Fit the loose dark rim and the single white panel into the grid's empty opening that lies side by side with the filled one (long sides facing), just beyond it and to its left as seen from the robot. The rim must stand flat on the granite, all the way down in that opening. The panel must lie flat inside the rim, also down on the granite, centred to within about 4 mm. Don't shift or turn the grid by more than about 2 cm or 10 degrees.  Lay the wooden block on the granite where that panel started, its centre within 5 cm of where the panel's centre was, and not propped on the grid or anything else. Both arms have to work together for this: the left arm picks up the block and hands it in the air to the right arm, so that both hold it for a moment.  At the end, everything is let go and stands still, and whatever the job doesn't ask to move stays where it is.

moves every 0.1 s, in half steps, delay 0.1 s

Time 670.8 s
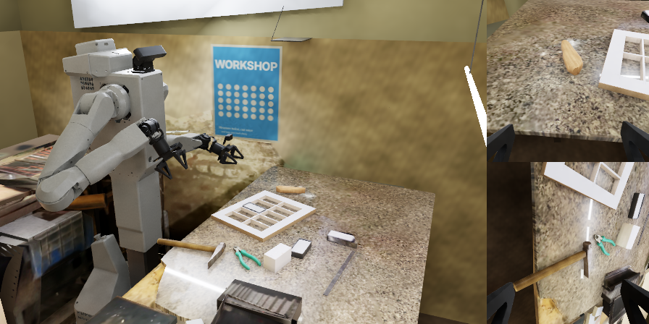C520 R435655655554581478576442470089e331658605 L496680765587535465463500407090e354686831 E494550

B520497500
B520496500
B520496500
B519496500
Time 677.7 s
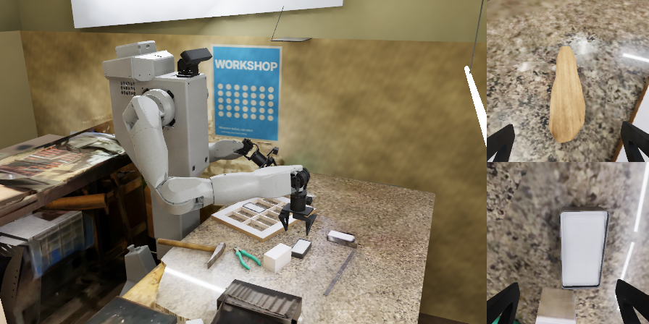C520 R551695604500600500588500453081e445649580 L543691740575565488484500401090e412690796 E494550

R504492495
R503492496
R501496497
R501494497
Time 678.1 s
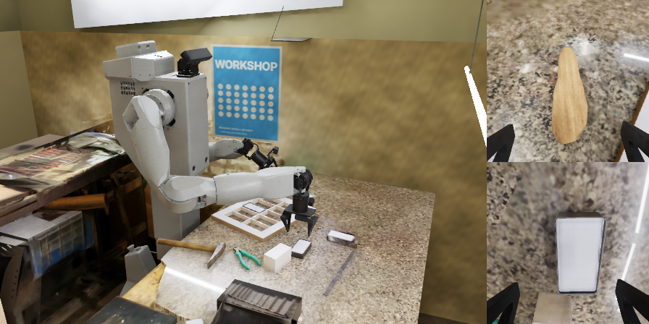C520 R552696605499600500589500453081e447648581 L544691741575565488484500401090e413689798 E494550

R500494500
R499496498
R501496497
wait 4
R505518497499500498494
R510536493499500498494
R505530493500502500493
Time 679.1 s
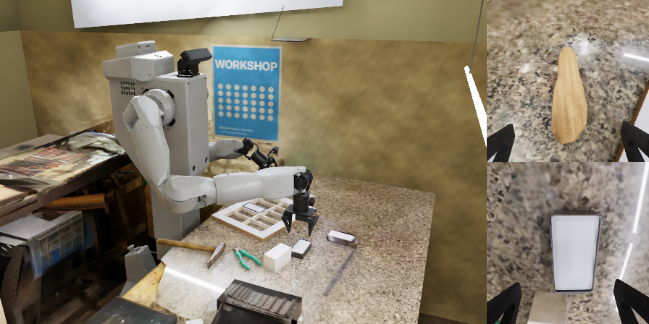C520 R554696603501600499589499454076e447647581 L543691741575565488484500401090e413689798 E494550

R498534501501500502490e502494499
R500532500501500502492e503492496
R503524494
R510514488
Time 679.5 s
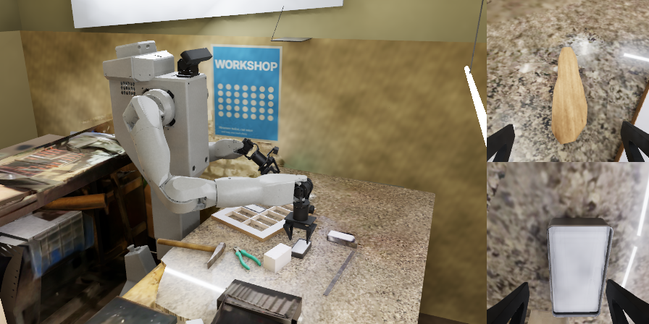C520 R553704603500600500589500454065e447648581 L543691741575565488484500401090e413689798 E494550

R504512495
R500514500
R501514502e500492496
R499518503e500492496
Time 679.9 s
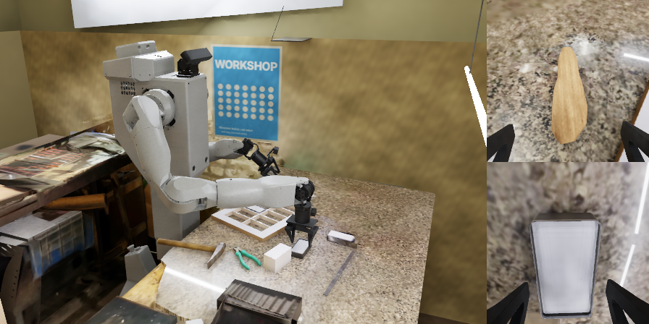C520 R555705602501600500588499453065e448649582 L543691741575565488484500401090e413689798 E494550

R496514500
R503504496
R501504497
R499504498
